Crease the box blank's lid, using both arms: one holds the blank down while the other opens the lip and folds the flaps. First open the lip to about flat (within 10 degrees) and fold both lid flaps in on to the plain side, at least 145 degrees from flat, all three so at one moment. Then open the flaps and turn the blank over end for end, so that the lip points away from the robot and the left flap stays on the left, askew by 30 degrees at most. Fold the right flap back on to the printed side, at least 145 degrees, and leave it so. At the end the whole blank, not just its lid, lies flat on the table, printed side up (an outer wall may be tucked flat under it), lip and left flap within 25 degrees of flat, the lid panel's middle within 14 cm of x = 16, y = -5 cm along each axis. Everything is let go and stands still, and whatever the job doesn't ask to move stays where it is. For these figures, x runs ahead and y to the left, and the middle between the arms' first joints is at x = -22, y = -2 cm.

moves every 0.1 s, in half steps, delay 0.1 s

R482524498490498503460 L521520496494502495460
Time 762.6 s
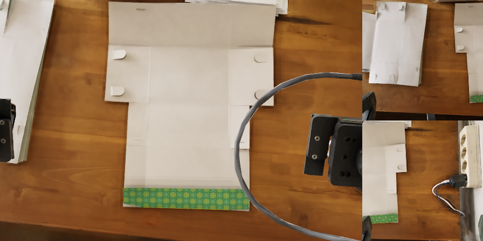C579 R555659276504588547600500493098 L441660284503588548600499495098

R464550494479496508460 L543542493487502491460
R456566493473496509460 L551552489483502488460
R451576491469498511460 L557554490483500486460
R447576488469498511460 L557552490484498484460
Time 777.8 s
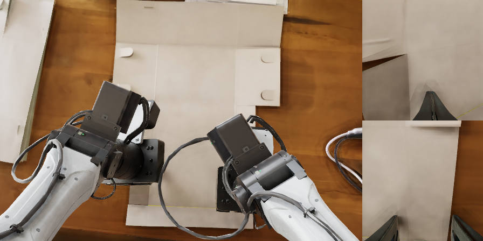C579 R527733262494600500600506495049 L494733272546589496589454498000

R475488505501502508500 L484522498501500510500
R475482503501502508500 L484522500501500510500
R477476504501502508500 L484520500501500510500
R475472507501502508500 L484522500501500510500
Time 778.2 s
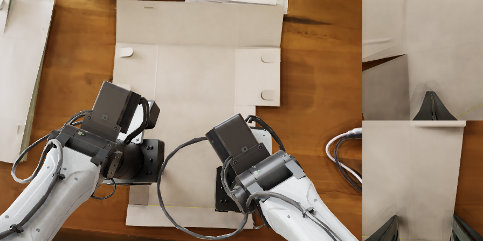C579 R526733262493600500600507495049 L494733272546589496589454498000

R477464508501502508500 L484522500501500510500
R477460508503502508500 L484520500501500510500
R485462506503502508500 L484522498501500510500
R495464506503502510500 L484520500501500510500
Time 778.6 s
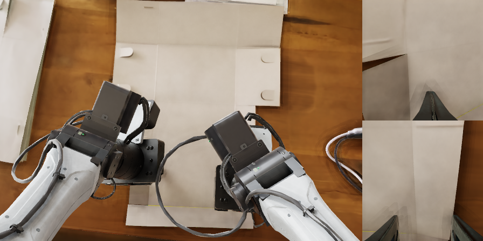C579 R526731262493600499600507495049 L494733272546589496589454498000

R506474503503502508500 L484522500501500510500
R514484501503500506500 L484520500501500510500
R510500499 L484522498501500510500
R505514494 L484522498501500510500
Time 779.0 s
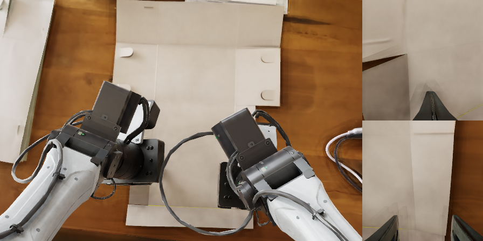C579 R528729263492600500599508494049 L494733272546589496589454498000

R492514497501498510500 L484522500501500510500
R483510504502500514500 L484520500501500510500
R475504505503500512500 L484520500501500510500
R469500505501500510500 L484522498501500510500
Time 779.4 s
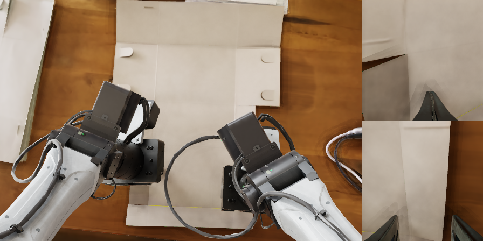C579 R528732262490599501599510494049 L494733272546589496589454498000

R472492501501500510500 L484522500501500510500
R472484501499500510500 L484522500501500510500
R470474503501502512500 L484522500501500510500
R467466505501502512500 L484520498501500510500
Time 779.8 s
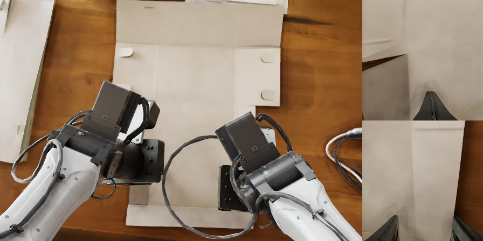C579 R526732262488599500599512495049 L494733272546589496589454498000

R461460504502502514500 L484520498501500510500
R455456505502502516500 L484522500501500510500
R449458505502502518493 L484522500501500510500
R445460504504502521493 L484520500501500510500
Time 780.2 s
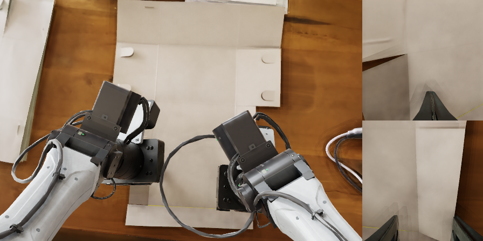C579 R526730262488599499599512494048 L494733272546589496589454498000

R439468508504500521487 L484520500501500510500
R428474510506500523490 L484522500501500510500
R430474513505500525494 L484522498501500510500
R424482516505498527495 L484522498501500510500
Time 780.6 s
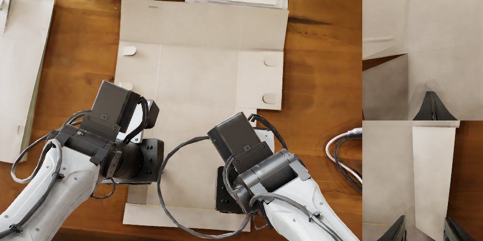C579 R526729261492600498599508493035 L494733272546589496589454498000

R424488516505498529495 L484522498501500510500
R420492518505496529500 L484520498501500510500
R418492517507496531500 L484520498501500510500
R415496519507496533500 L484522498501500510500
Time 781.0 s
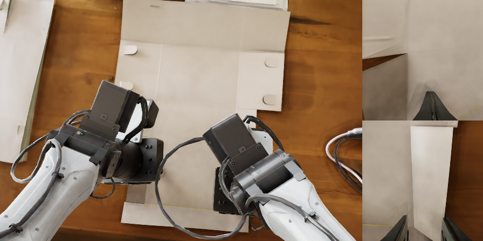C579 R526730260494600498599506492031 L494733273546589497589454498000

R413496521507496533500 L484522496501500510500
R413498521507494533500 L484522496501500512500
R413494523508494535500 L485522494499500512500
R417488525510494535500 L487522493499500510500
